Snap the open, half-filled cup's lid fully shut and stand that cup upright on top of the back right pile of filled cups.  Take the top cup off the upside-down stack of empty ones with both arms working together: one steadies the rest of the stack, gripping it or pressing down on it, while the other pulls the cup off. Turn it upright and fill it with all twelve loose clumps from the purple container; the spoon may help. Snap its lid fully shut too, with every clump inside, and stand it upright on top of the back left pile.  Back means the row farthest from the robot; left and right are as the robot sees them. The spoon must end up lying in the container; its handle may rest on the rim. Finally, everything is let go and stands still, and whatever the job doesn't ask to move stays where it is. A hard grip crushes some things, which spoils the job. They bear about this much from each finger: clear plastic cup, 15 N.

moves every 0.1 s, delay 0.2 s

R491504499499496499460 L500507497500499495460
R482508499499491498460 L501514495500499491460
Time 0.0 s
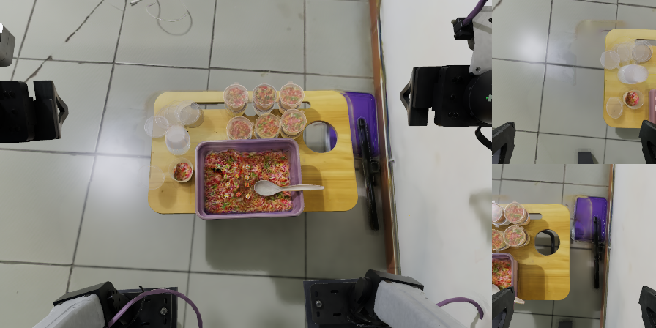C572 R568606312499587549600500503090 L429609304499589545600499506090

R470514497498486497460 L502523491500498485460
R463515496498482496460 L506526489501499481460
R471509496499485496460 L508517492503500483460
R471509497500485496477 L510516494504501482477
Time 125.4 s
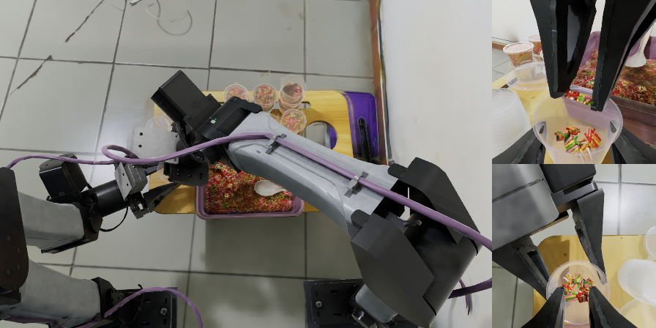C572 R467655298447585498498501600017 L469664300588517544545500411044

hold
R508497499500501498528
R515494498500501497528
R527492496501502494517
R537493495501504491500
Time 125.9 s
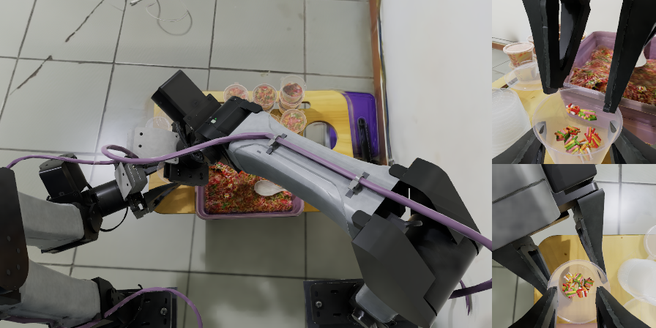C572 R467655298447585498498502600027 L469664300588517544545500411044

R544508493501507484500
R548524490500509477500
R549536488500510473500
R548538489500511472500
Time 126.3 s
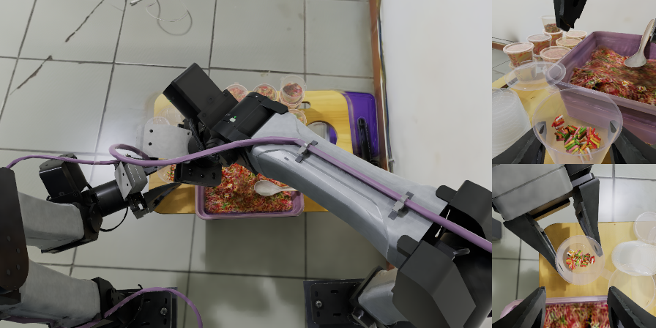C572 R474649297450587502501498600044 L469664300588517544545500411044

R539529490500509478500
R533524492501509481500
R529521494501508483500
R526521493500507485500
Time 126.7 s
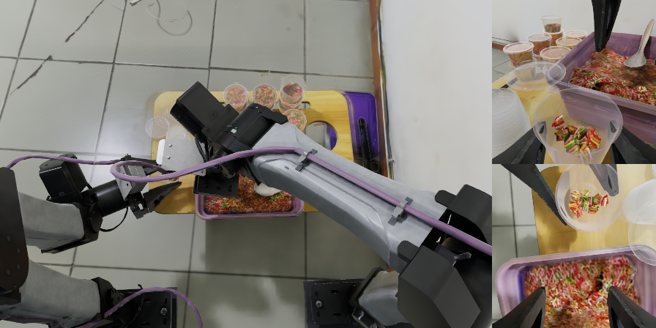C572 R485656295470595505507497600044 L469664300588517544545500411044

R521522494499506487500
R518523494497505489500
R515523494496504490500
R514525493496503490500
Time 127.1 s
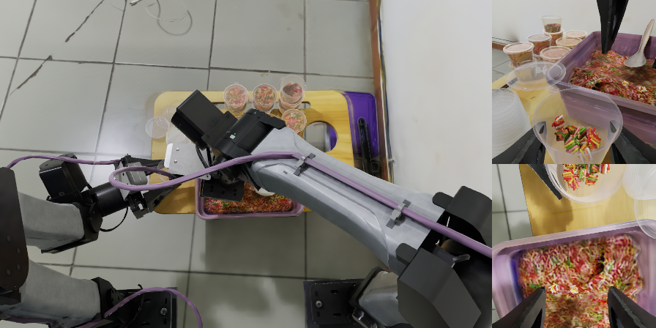C572 R489658294478597508511494599044 L469664300588517544545500411044

R514527493495502489500
R514528493495502489500
R514527492495502490500
R513523493496502491500
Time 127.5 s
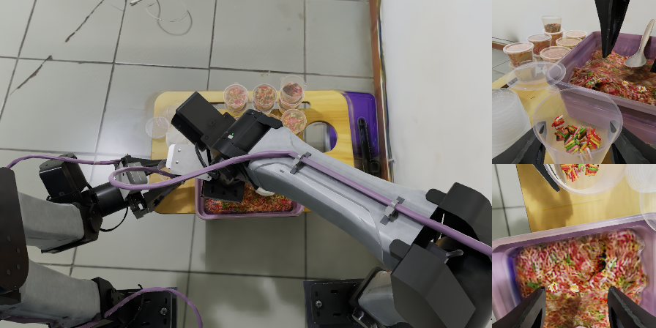C572 R490660294481598508512495599044 L469664300588517544545500411044

R512520493496502492500
R512519494497502492500
R512519494497502492500
R512518494497502493500
R511518493497502493500
R510516494497502494500
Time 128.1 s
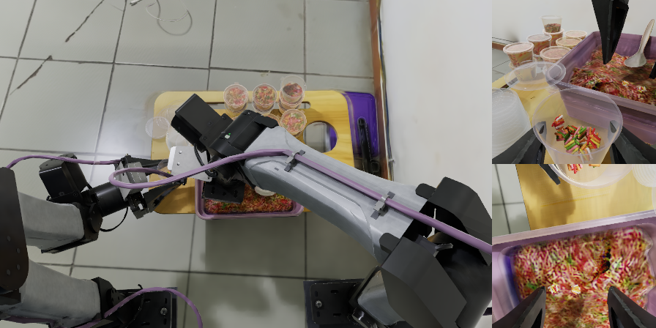C572 R490662294483598506512496599044 L469664300588517544545500411044

R506509497498501496500
R503503499
hold
hold
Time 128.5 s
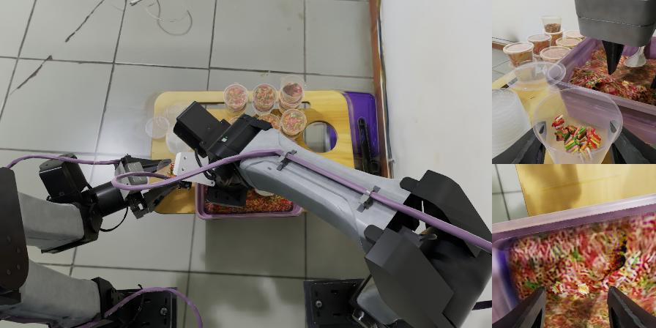C572 R493667293488599504513498599044 L469664300588517544545500411044

hold
R500502498499500499500
R501505497
R501506496499500498500
R501508497498500498500
R501509498498500498500
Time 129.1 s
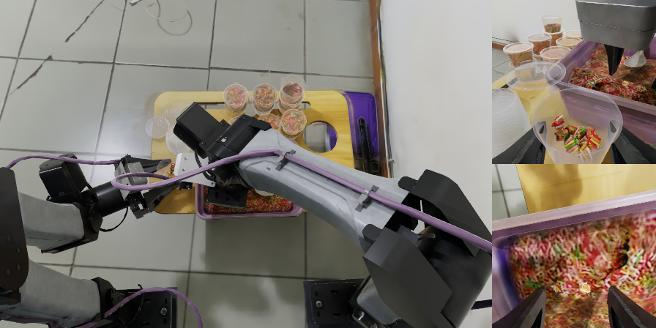C572 R493667292489599503513498599044 L469664300588517544545500411044

R501508498
R500504499
R500502500
hold
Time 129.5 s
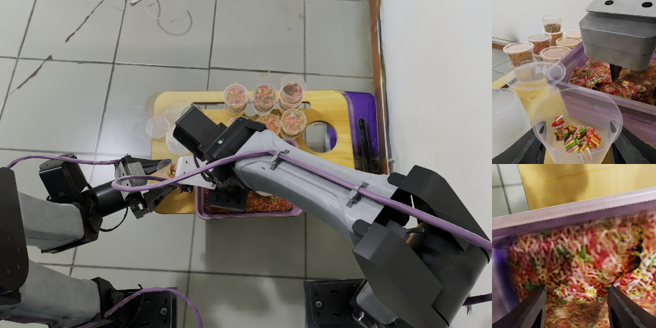C572 R494669291492600501513500599044 L469664300588517544545500411044

hold
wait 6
R498501500500500500495
R497502500499500500495
R498502500499500499492
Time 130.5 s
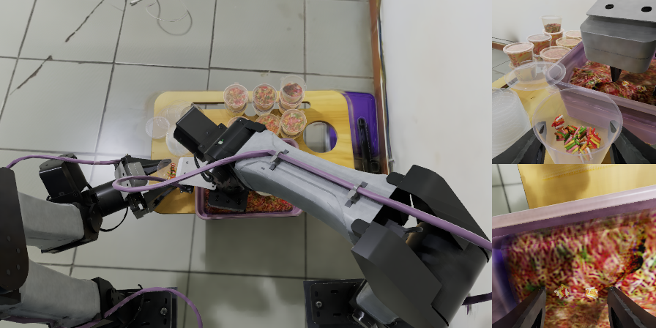C572 R494670291492600501513500599044 L469664300588517544545500411044

R498503500499500499492
R498503501500500499492
R498504502500500499492
R499504503501500499492
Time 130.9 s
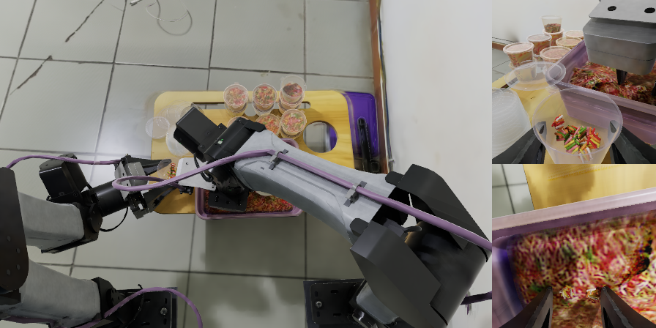C572 R494670290492600499513502599034 L469664300588517544545500411044

R499504504501500498492
R499504505502500498492
R500504505502500498492
R500504505502500498492
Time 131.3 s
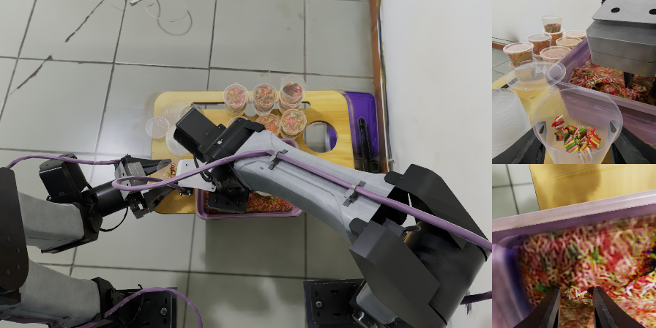C572 R494670289492600498513504599022 L469664300588517544545500411044

R500504506502500498492
R498495508505500501493
R496485509507500504494
R486474510508498511495
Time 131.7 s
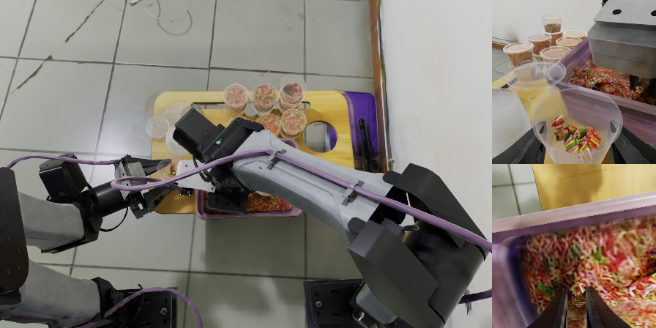C572 R494670289492600497513504599011 L469664300588517544545500411044

R478463509507497517495
R465456510506494523495
R455454511505492527506
R448454512504490529500
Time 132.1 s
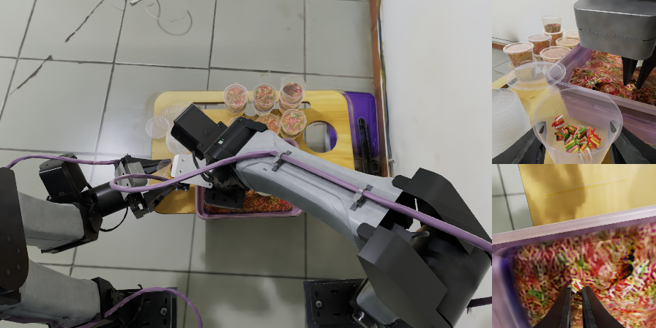C572 R491667292486599503512499599008 L469664300588517544545500411044

R445452513504489531500
R447452513504489530500
R449453513504489529500
R460468511502492522500
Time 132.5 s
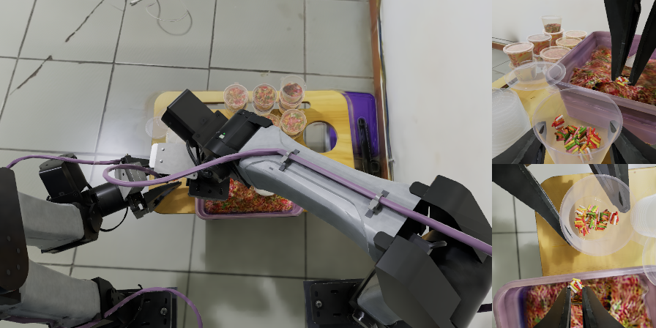C572 R479658294464593503506499600008 L469664300588517544545500411044

R471482508500494515500
R482491506499495509500
R488494504499496506500
R490492504500497505500
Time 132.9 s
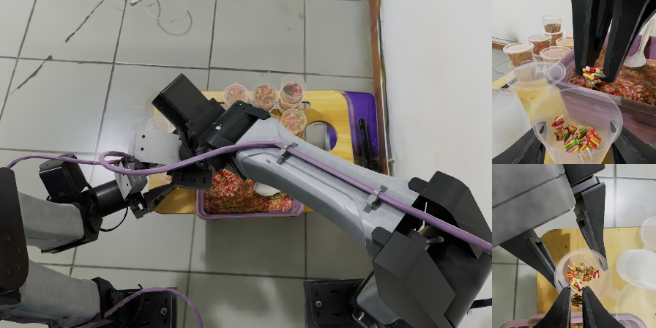C572 R469653297449586501500499600008 L469664300588517544545500411044

R491491504501498505500
R492493504501498504500
R492494504501498504500
R493495504500498503500
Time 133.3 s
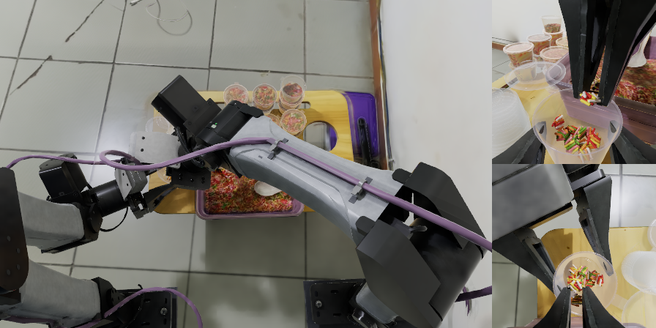C572 R468656297450586499500501600008 L469664300588517544545500411044

R493493503500498504500
R493490503501498504500
R493487503501498505500
R493486504502498505500
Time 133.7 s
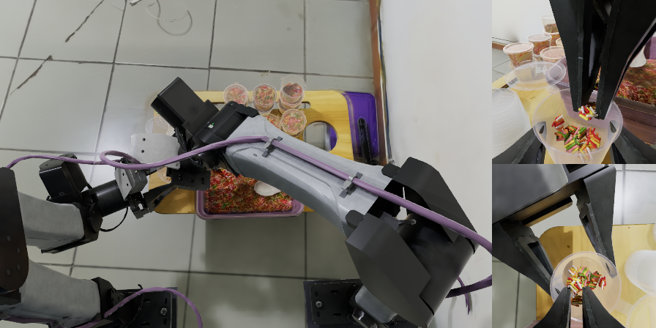C572 R468658297451587498500503600008 L469664300588517544545500411044

R493486504502498505500
R493486503502498505500
R493487503501498505500
R495490503501499504500
R497493502
R499496500
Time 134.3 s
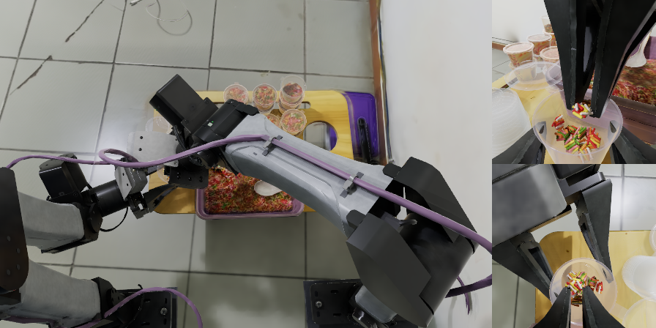C572 R467657297449586497498502600008 L469664300588517544545500411044

R500497500
R501497500
R501497500
R501498500
R501498500
R501498500
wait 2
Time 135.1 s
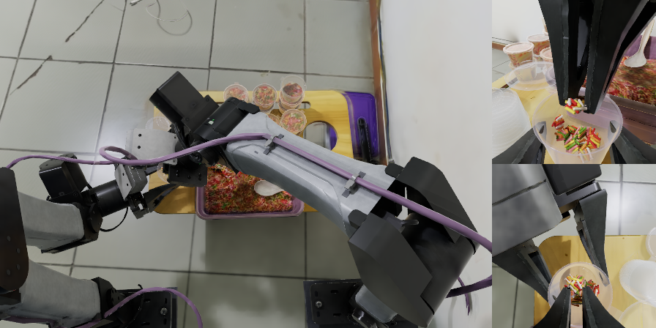C572 R466655298447585497498502600008 L469664300588517544545500411044

hold
hold
hold
R501502499500500499514
R501502499500500499507
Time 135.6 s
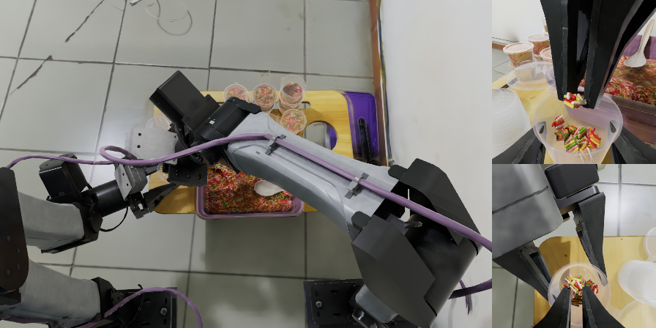C572 R466655298447585498498501600008 L469664300588517544545500411044

hold
hold
hold
hold
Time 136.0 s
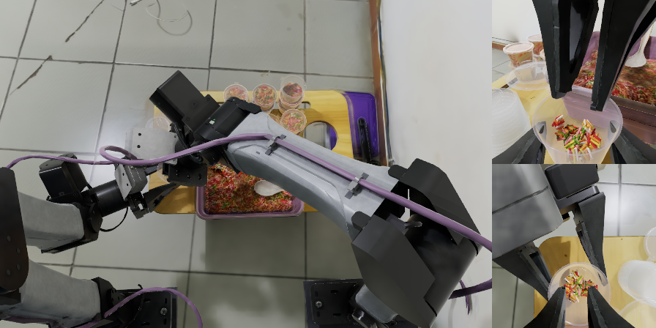C572 R466655298447585498498501600015 L469664300588517544545500411044

hold
R508499501
R515496502
R528492506
R538488509499499501500
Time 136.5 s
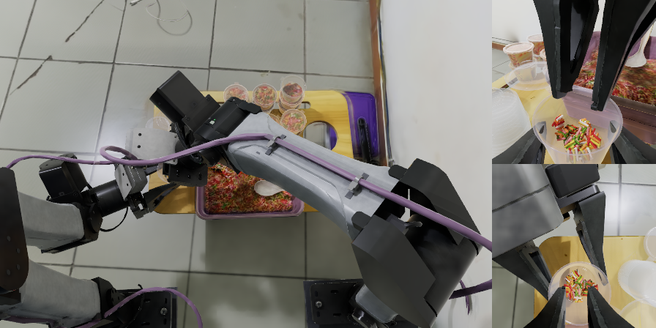C572 R467655298447585498498501600015 L469664300588517544545500411044

R530491505
R525496507497495508500
R521502510496492514500
R522505515496490520500
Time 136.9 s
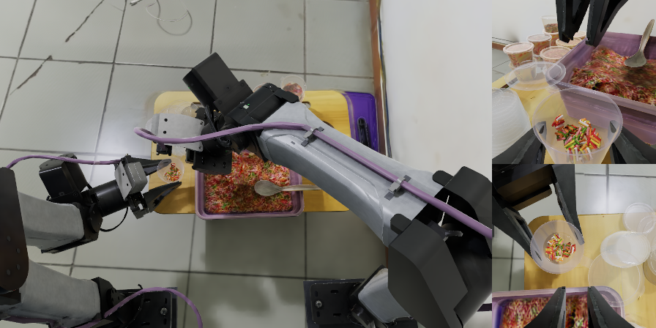C572 R477651303446584501501499600015 L469664300588517544545500411044

R523502523497490524500
R514500522498488527500 L501493501
R507503519498486527500 L502485503
R500505508497487520500 L501486503
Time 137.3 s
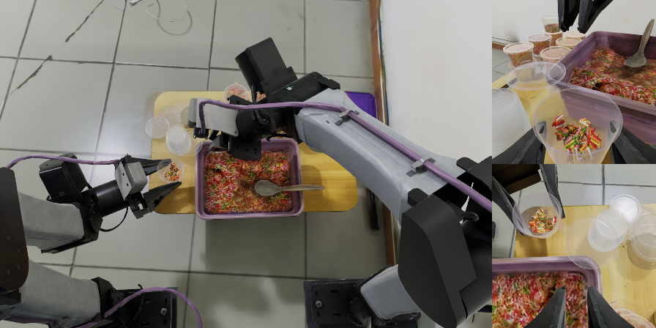C572 R487652310433574497498502600015 L469664300588517544545500411044

R493503505497488519500 L502485503
R488498506499490519500 L502487503496500499500
R487497509499491520500 L503486504496500499500
R490498507498494515500 L502490503496500499500
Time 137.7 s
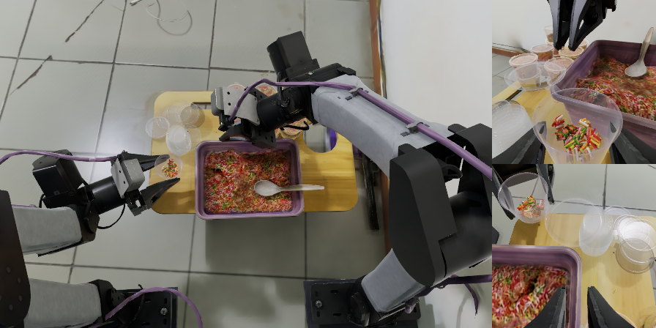C572 R491654315423563491491503599015 L469660300588516545545503411044

R493497505498496510500 L502494503495499499500
R494496502499497507500 L501495503496499499500
R495496502498498505500 L501492504
R496498501498498504500 L501491505
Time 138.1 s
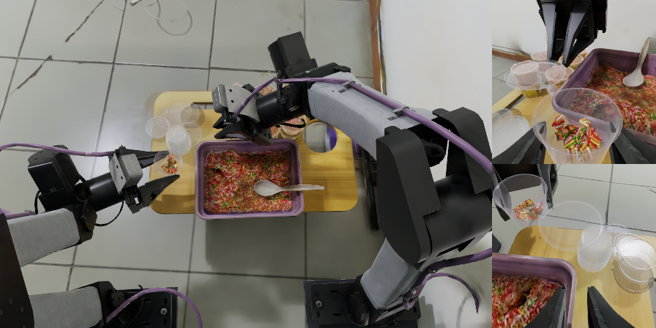C572 R488654316416552486484502599015 L470655301588515544544502410044

R497500501497499503500 L501491505
R498501501497499502500 L501492505
R499502500 L500495505
L500498504
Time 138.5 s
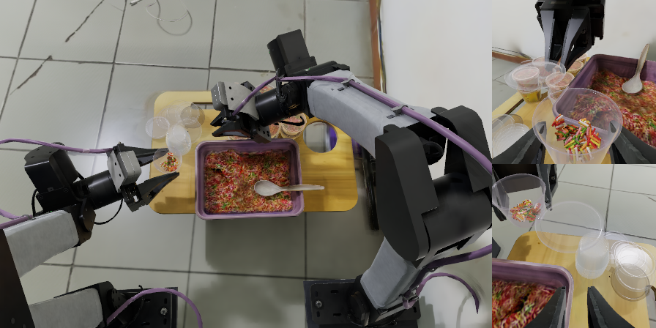C572 R487653317414549485483501598015 L470652301589515544544501410044

L500500504
L500500504
L500500504
L500500504
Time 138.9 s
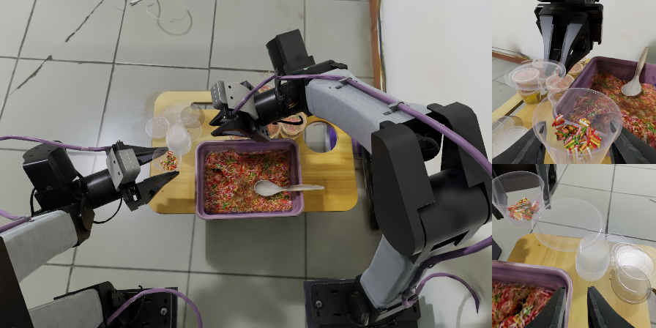C572 R487653317414548484482501598015 L470651301589515544544500410044

L500500504
L499500503
hold
hold
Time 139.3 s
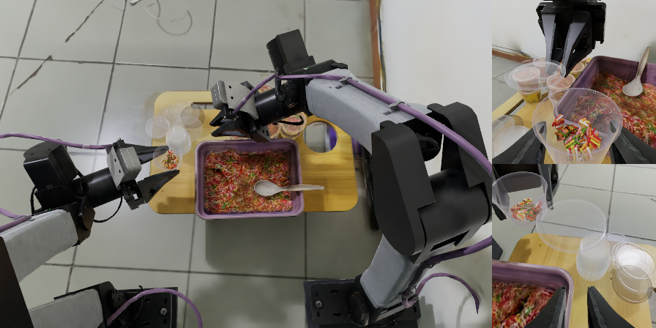C572 R487653317414548483482502598015 L470651302588516544545500411044

hold
hold
R489501500501500500484
R477500500501500500484
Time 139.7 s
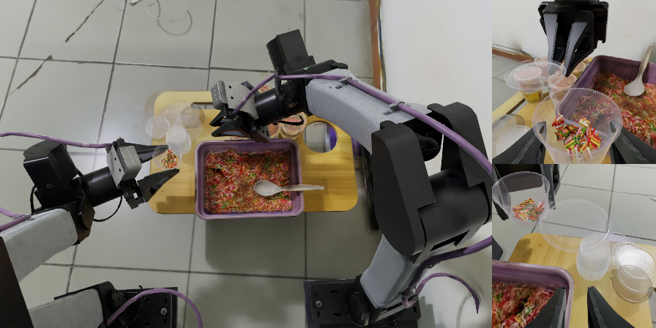C572 R487653317414548483482502598015 L470652302588516544545500411044

R471495500
R469490500
R480481502
R490475504
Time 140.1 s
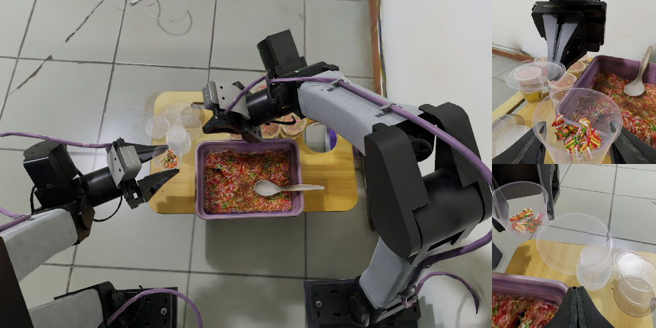C572 R483653316414547483481502598000 L470652302588516544545499411044

R494469500501503498500 L501499498
R495465494501502497500 L501499498
R492463485501501495500 L501499499
R490463480502501494500
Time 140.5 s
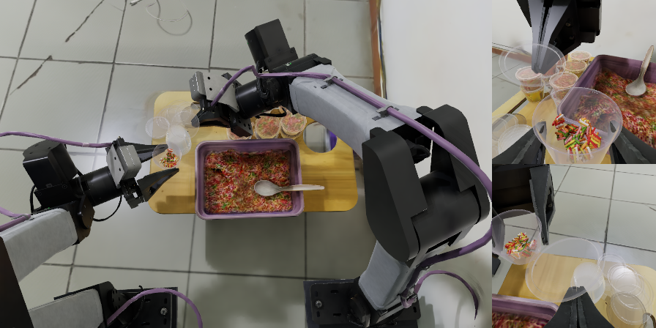C572 R478647318414547483482502598000 L470652303588517545546500411044

R487472474502501493500
R487480471502502492500
R487491473501502492500
R489500476501503493500
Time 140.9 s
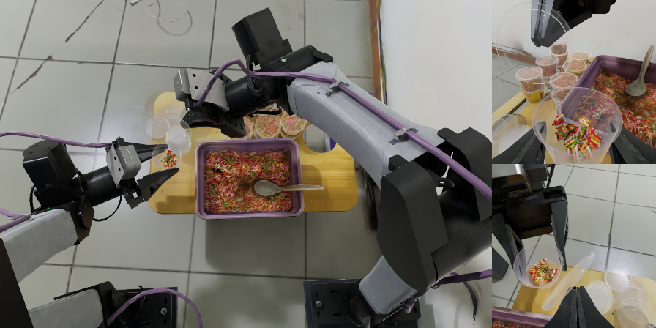C572 R475638312416551482480502598000 L470651303588517545546500411044

R493507480500504493500
R495511485501504495500
R496508491502504497500
R496505495503503499500
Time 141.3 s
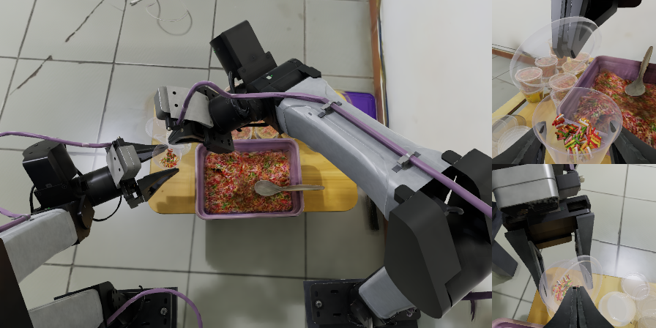C572 R471638304420557481480504598000 L470651302588516545545500411044

R496502496504503500500
R497501497504502500500
R497502496504502500500
R498503497503502500500
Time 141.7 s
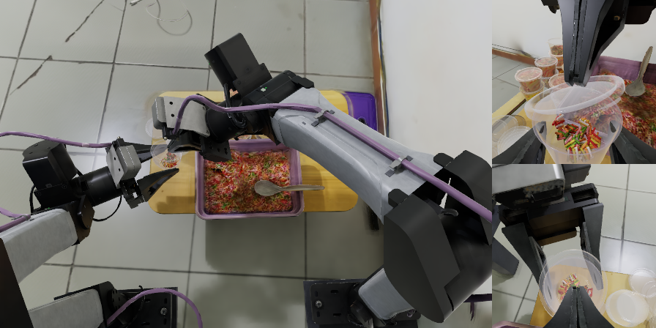C572 R470641302421558482481505598000 L470651302588516545545500411044

R498504496503501500500
R499503496
R499501496
R499501496
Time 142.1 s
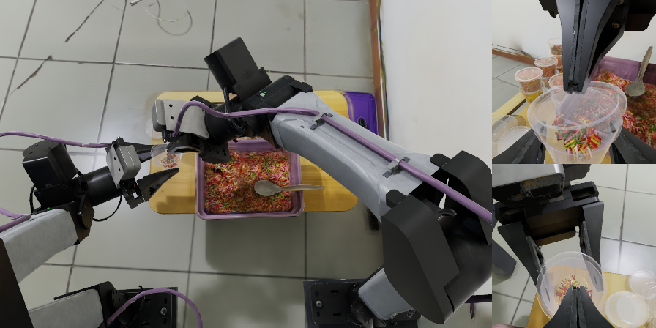C572 R470642302420558483482503598000 L470651302588516545545500411044

R499501496
R499501496
R500499497
R500496500
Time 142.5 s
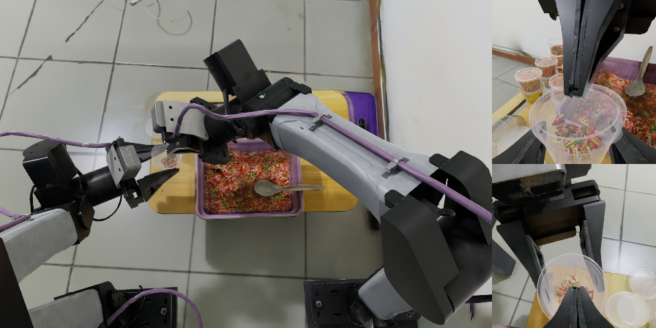C572 R469643302421558483481503598000 L470651302588516545545500411044

R500496501
R500497501
hold
hold
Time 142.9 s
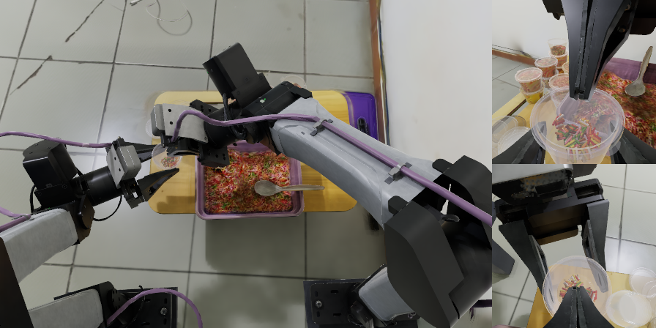C572 R469643301421559485482502598000 L470651302588516545545500411044

hold
R504490500
R509480500
R522474500499505499500
R531471501499510498500
R541476503499515497500
R547488502497518494500
